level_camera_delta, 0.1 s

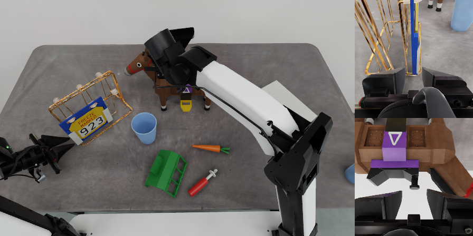R -3 455 462, -1 65 76, -100 0 -2, 40. L -369 643 293, 59 50 63, 72 1 -69, 27. Camera 695, 0 85 52, 100 0 0

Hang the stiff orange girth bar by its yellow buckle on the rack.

R500500500500500500501 L486477489501502509501
